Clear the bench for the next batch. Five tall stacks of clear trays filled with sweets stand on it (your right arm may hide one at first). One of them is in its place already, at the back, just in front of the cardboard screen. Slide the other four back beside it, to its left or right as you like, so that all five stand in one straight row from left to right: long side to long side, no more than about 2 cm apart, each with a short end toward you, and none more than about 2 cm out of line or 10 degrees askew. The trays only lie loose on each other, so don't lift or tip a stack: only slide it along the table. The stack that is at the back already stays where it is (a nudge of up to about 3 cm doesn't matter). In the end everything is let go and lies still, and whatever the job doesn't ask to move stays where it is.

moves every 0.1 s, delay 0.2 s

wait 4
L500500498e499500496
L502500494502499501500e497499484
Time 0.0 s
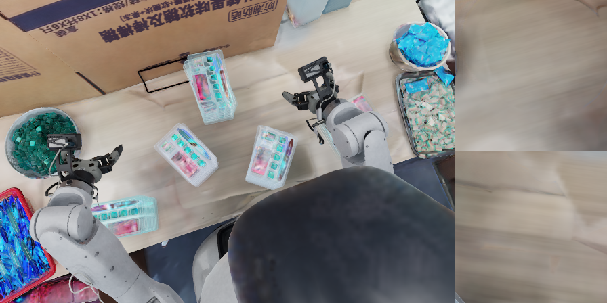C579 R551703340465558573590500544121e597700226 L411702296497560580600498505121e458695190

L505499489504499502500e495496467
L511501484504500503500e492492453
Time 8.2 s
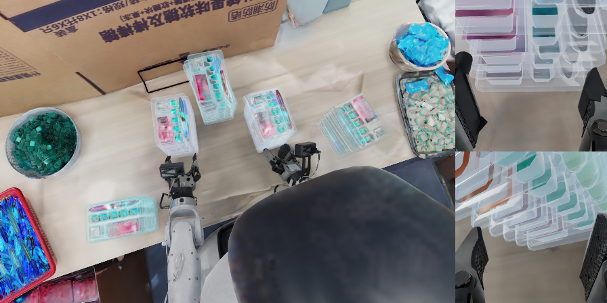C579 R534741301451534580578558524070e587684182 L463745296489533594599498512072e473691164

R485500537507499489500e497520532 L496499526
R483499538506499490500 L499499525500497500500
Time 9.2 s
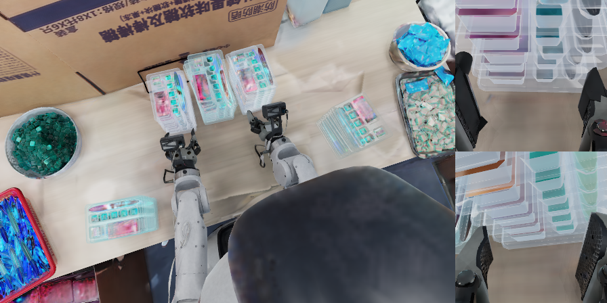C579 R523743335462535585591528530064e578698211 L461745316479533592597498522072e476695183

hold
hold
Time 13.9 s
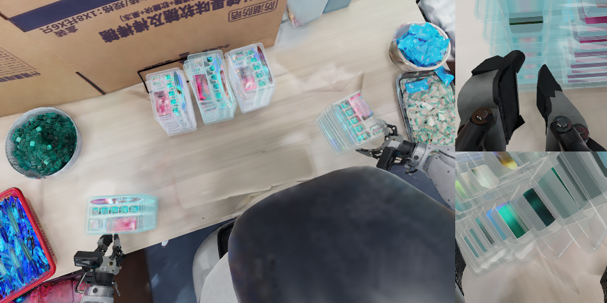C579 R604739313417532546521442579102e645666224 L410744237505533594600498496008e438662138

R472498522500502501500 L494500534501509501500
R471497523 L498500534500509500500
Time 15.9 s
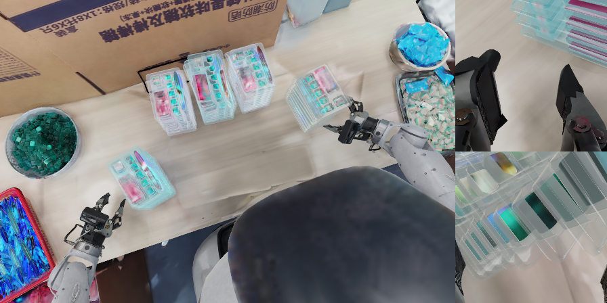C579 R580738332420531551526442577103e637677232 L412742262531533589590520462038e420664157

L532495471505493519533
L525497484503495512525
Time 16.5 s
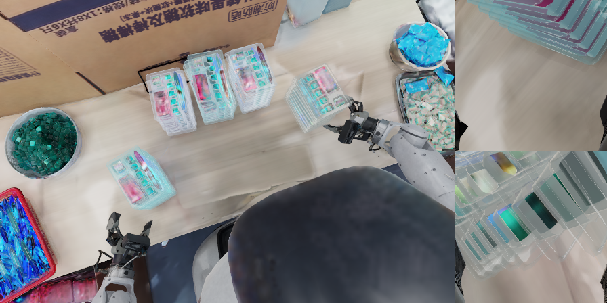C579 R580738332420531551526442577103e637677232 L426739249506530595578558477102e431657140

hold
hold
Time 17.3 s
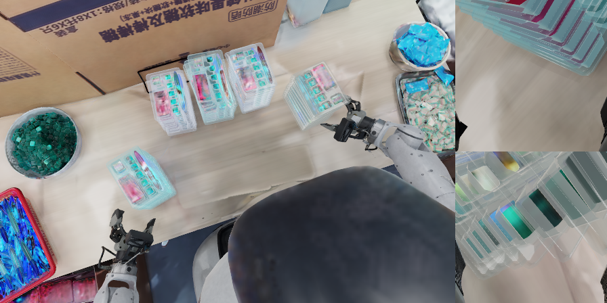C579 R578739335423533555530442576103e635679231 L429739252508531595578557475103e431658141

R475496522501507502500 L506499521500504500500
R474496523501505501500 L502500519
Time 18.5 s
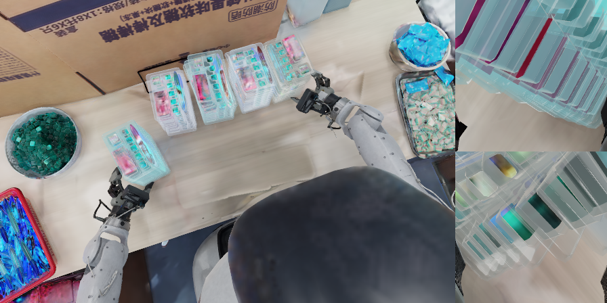C579 R557738357432531567542441570103e619691242 L427739283520530593574558466104e425673160

L497499505
hold
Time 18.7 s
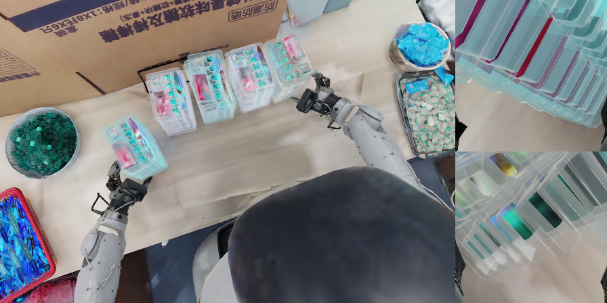C579 R557738357432532567542442570103e619691242 L425739286521530593574557465104e425674163

hold
hold
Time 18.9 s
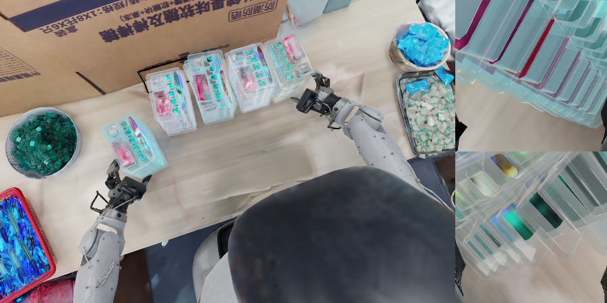C579 R557738357432531567541442570103e619691242 L425739287521530593574558465104e425674164

hold
R508499495 L500500505500503500500
R516499490500501500500 L499500509500506500500
R530496477499504500506 L497499515500509501500
R538492465499505500506 L496499519500511501500
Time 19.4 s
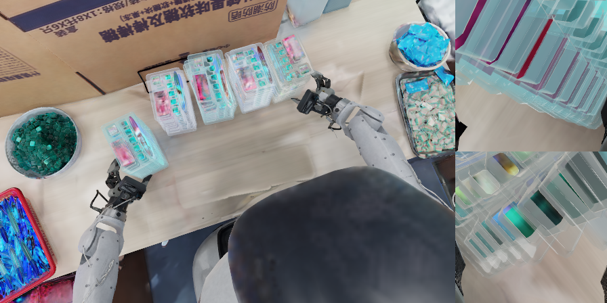C579 R558738355432531567542441570103e620690240 L426740288524530592573557462104e424675166

R539489457499507499512 L495498523501511500500
R535487456499509499509 L494498525501510500500
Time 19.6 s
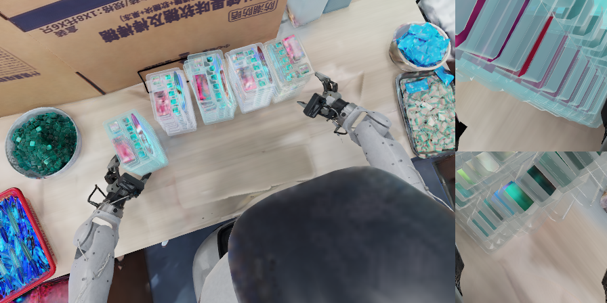C579 R562737353433530568544442569104e622689237 L425740290529531591571557458104e423675169

R523489465499507499509 L495498528500509501500
R516493475499504500505 L495498530500508501500
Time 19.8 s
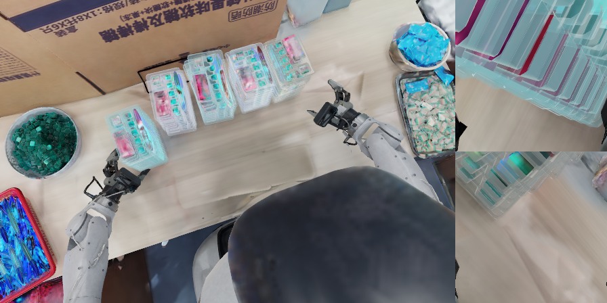C579 R572733343438531572548442566113e629685225 L425740295538530587566557451104e421676177

R508496488 L496498531501506500500
R503499495 L496498531501504500500
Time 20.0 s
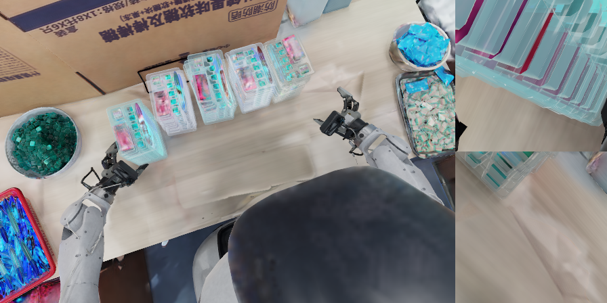C579 R576732337441531574550442564117e631683218 L424740299543531585563557448104e420677182

L497498528
L497498525500502500500
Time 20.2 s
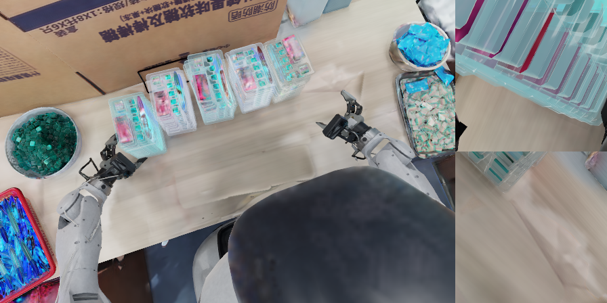C579 R577731334442532575551442564119e632681215 L424740306547530583560557445104e420677192

L498499520
L498499518
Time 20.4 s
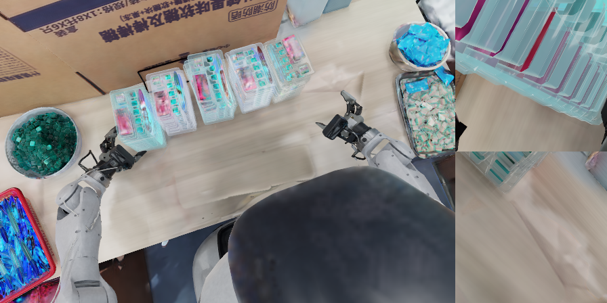C579 R577731334442531575551442564119e632681215 L423740311549530582559557444104e421678199

L499499510
L500499504
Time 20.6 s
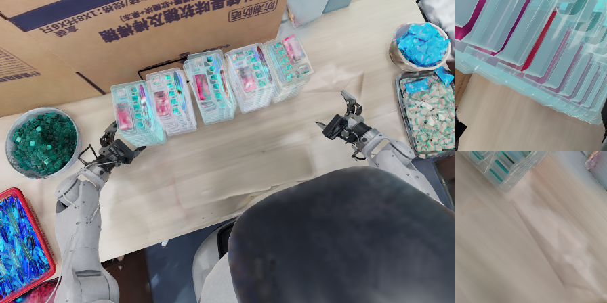C579 R577731334442531575551442564119e632681215 L423740315549530582559557443104e422677203

hold
hold
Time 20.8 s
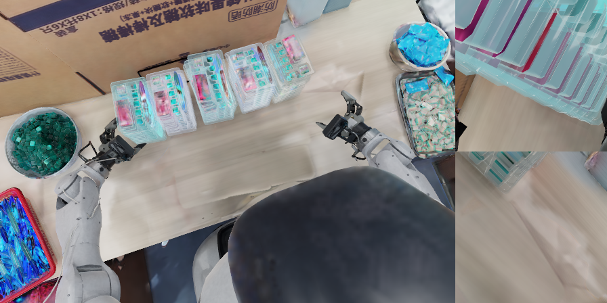C579 R577731334442531575551442564119e632681214 L423739317549530582559557443104e422677206

L495500494
L490500489
L484498475500496501500
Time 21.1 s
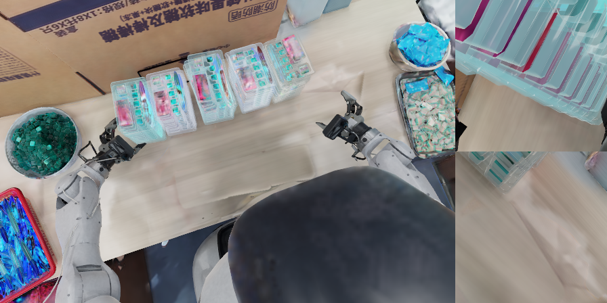C579 R577731334442531575551442564119e632681214 L423739316549530582559557443104e422677205

L482495466500494501500
L491493456500490500509
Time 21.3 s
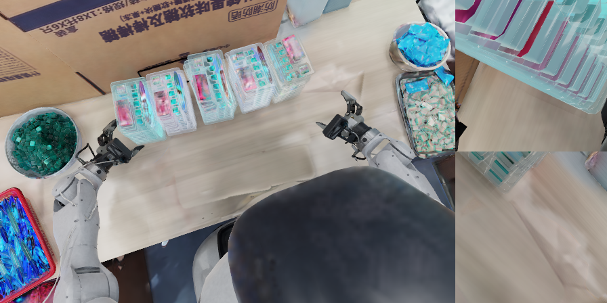C579 R577731334442531575551442564119e632681214 L420739314549530582559557444104e421677202

L499489454500487500509
L507489453499488499511
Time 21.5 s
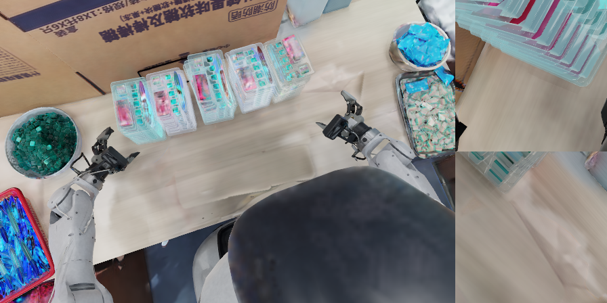C579 R577731334442531575551442564119e632681214 L417737307543530585562558448105e419676192

L507489457499488500507
L506492469500491500506
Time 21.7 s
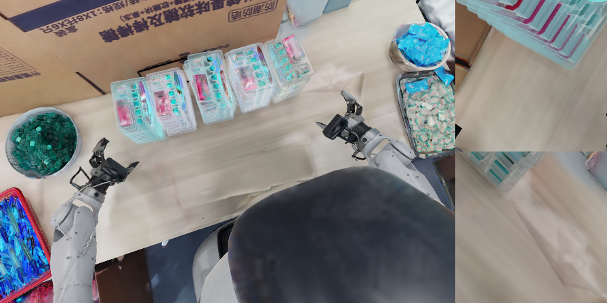C579 R577731334442531575551442564119e632681214 L417735298535530589567558454113e419674179

L506495478500495499500
L501497490
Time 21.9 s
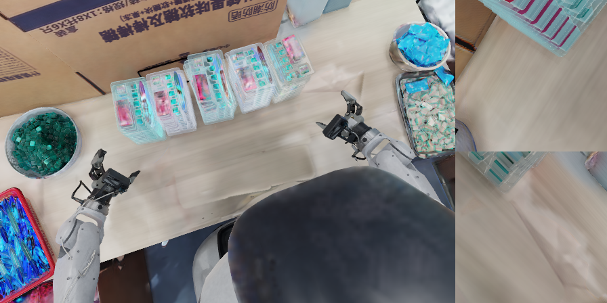C579 R577731334442531575551442564119e632681214 L418733291527530591571558460118e419671169

L500499496
hold
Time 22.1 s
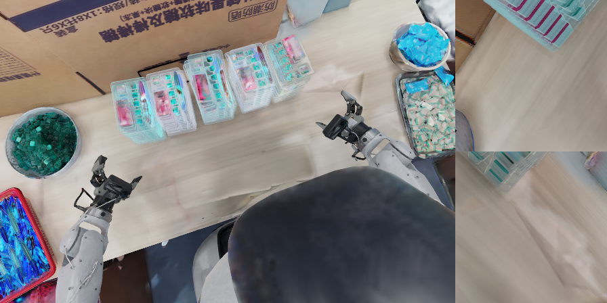C579 R577731334442531575551442564119e632681214 L419732288525530592572558462119e420670165

hold
hold
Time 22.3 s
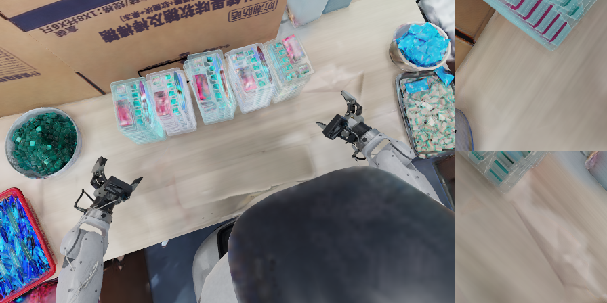C579 R577731334442531575551442564119e632681214 L419732287525530592572557462119e420669164

hold
hold
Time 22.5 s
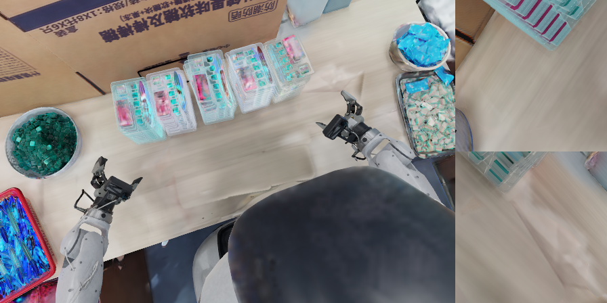C579 R577731334442531575551442564119e632681214 L419732287525530592572557462119e420669164

hold
hold
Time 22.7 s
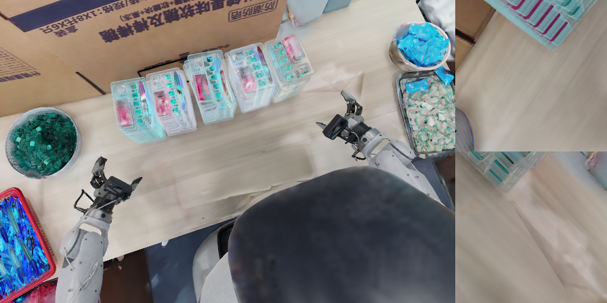C579 R577731334442531575551442564119e632681214 L419732287525530592572558462119e420669164

hold
hold
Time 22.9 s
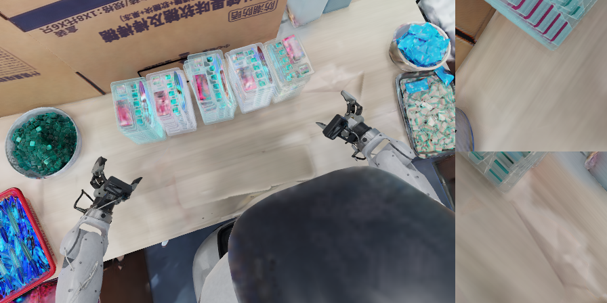C579 R577731334442531575551442564119e632681214 L419732287525530592572558462119e420669164

hold
hold
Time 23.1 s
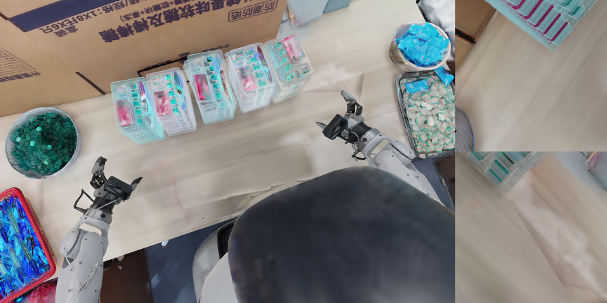C579 R577731334442531575551442564119e632681214 L419732287525530592572558462119e420669164

hold
hold
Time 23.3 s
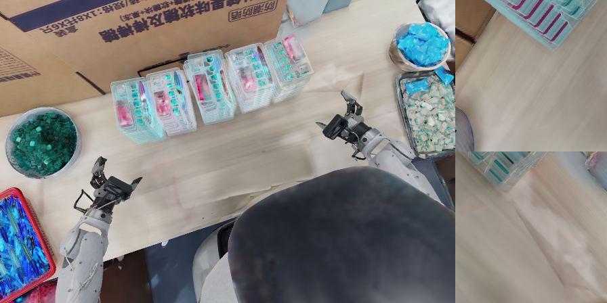C579 R577731334442531575551442564119e632681214 L419732287525530592572558462119e420669164

done
